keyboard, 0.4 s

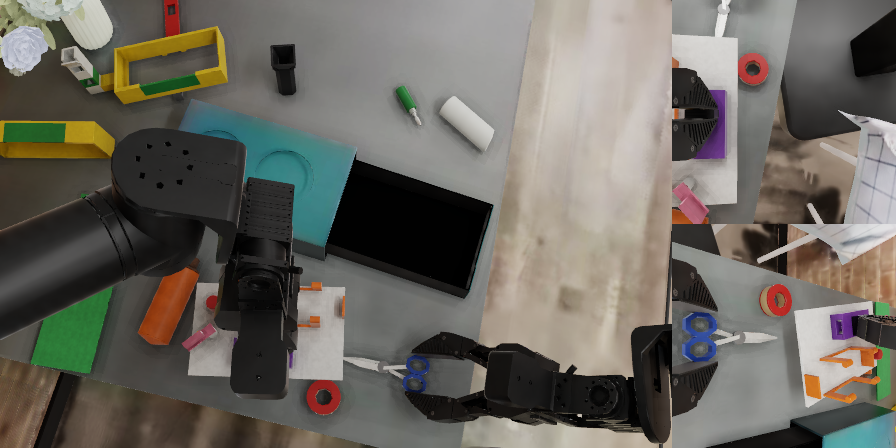R 108 862 83, -69 71 14, 20 0 98, 48. L -78 789 108, -1 98 -20, -100 0 3, 8. Camera 901, 0 95 31, 100 0 0

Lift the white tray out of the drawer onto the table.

R> x10 L> d8 f28 w11 e9 x8
